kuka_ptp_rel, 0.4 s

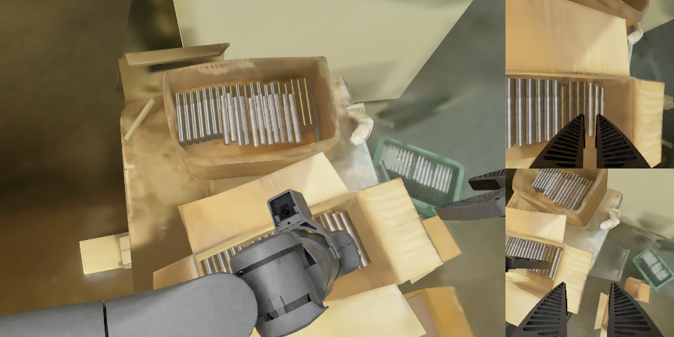R joints 51 -78 -106 -99 71 -69 32, 498 -355 922, 14 28 -95, 50 -85 -17, 71. L joints -20 18 100 -97 -158 -12 51, 459 -190 797, 19 -41 -89, 27 -85 45, 19. Base. Camera 374 -15 1508, 31 -6 -95, -10 -99 3

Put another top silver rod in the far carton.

R: GRIP(71.8)
L: PTP_REL {A1 0.53, A2 -1.39, A3 0.36, A4 3.61, A5 0.11, A6 1.86, A7 -1.22}
L: GRIP(18.4)
